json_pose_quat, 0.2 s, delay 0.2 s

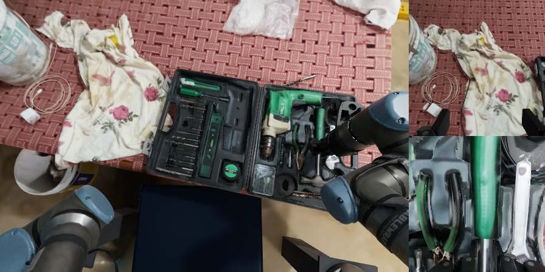R 385 -314 49, -7 0 -100, -2 -100 0, 22. L 376 496 428, 46 2 -89, 2 -100 -1, 88. Camera 221 -15 737, 23 10 -97, 16 -98 -6
{"right": {"position": [0.385, -0.314, 0.049], "rotation": [0.002, -0.999, 0.012, 0.035], "gripper": 0.022}, "left": {"position": [0.376, 0.496, 0.428], "rotation": [0.006, -0.971, -0.008, -0.239], "gripper": 0.088}}

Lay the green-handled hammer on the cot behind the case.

{"right": {"position": [0.385, -0.315, 0.056], "rotation": [0.005, -0.999, 0.012, 0.031], "gripper": 0.039}}
